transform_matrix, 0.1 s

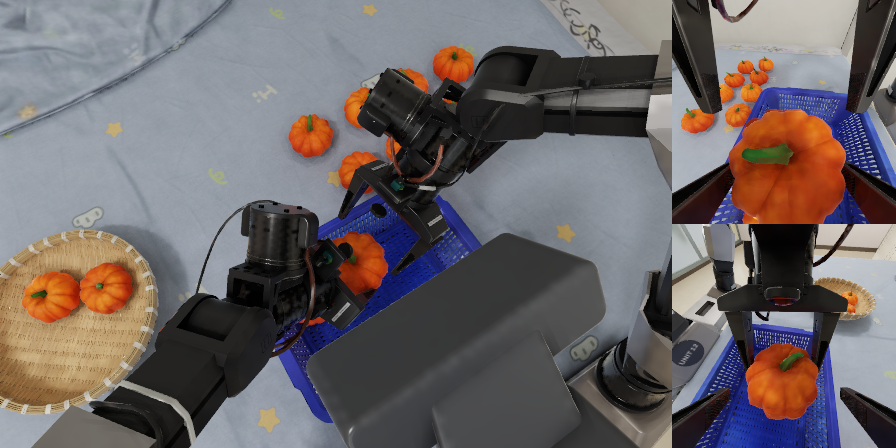R 308 -93 222, -7 56 -83, 99 15 1, 93. L 300 -53 182, 9 -63 -77, -99 -14 0, 78. Camera 176 46 747, 31 -20 -93, -54 -84 0
right matrix: -0.128 0.989 -0.073 0.308 0.816 0.147 0.559 -0.093 0.563 0.012 -0.826 0.222; gripper: 0.093
left matrix: 0.111 -0.990 0.087 0.300 -0.761 -0.142 -0.633 -0.053 0.639 0.004 -0.769 0.182; gripper: 0.078

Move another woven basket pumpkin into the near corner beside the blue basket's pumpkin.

right matrix: -0.125 0.989 -0.075 0.306 0.818 0.146 0.556 -0.085 0.561 0.009 -0.828 0.209
left matrix: 0.112 -0.990 0.087 0.300 -0.761 -0.142 -0.633 -0.053 0.639 0.005 -0.769 0.182; gripper: 0.038
